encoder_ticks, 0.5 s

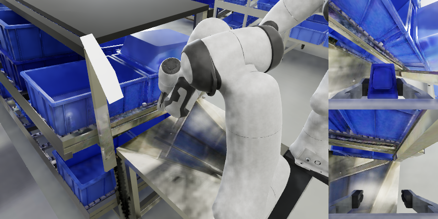R joints -7 4 19 -136 -3 148 53, 517 -190 204, 14 2 -99, 11 -99 -1, 66. L joints 3 14 -31 -132 -40 178 32, 563 54 214, 45 -37 -81, 33 -78 54, 41. Camera -106 695 843, 58 -54 -61, -68 -73 0
1966,2090,2266,496,2010,3731,2656,66,2086,2209,1693,548,1589,4074,2415,41

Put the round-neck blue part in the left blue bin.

1963,2068,2262,476,2025,3730,2652,66,1755,2211,2008,604,1687,4192,2306,0
